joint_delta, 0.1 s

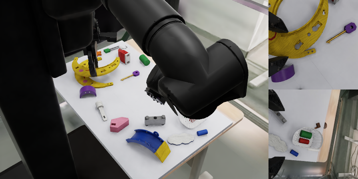R joints 52 -77 9 -136 -64 9 -37, 242 -262 176, 55 16 -82, 27 -96 -1, 108. L joints -9 56 -53 -118 77 64 36, 165 206 63, 1 -10 -100, -60 -80 7, 63. Camera -320 -720 898, 45 58 -68, 79 -61 0

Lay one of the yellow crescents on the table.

L528569495419423411411459
